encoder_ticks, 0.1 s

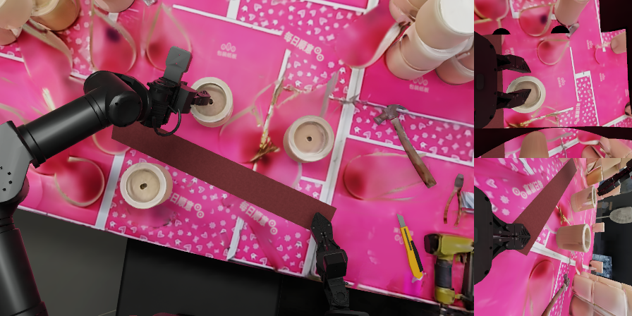R joints 51 -22 -13 -116 -14 8 19, 286 -317 21, 74 26 -62, 34 -94 1, 0. L joints -94 29 -112 -76 136 39 37, 568 83 152, 28 -13 -95, -26 -96 6, 48. Camera 364 -69 1352, 4 1 -100, 17 -99 0
2625,1796,1905,730,1886,2143,2261,0,974,2380,777,1185,3598,2490,2470,48

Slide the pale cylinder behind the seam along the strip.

2627,1797,1906,733,1886,2150,2258,0,933,2448,792,1082,3634,2493,2528,49
